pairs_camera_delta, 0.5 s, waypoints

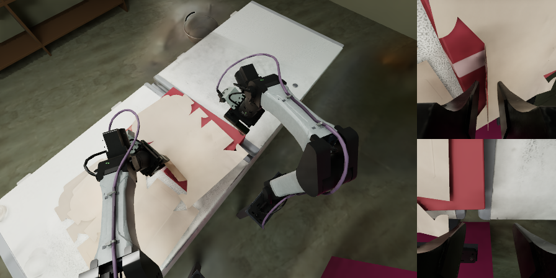R 143 -49 754, -15 26 95, 62 -72 29, 62. L -160 79 705, 23 -10 97, 64 -74 -23, 24. Camera 777, 0 -42 -91

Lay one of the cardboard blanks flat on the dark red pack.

R: position x=+0 y=+0 z=+0 grip=-1 | L: position x=-4 y=-1 z=+7 rotation rx=-0.3 ry=-2.5 rz=+0.0 grip=-24
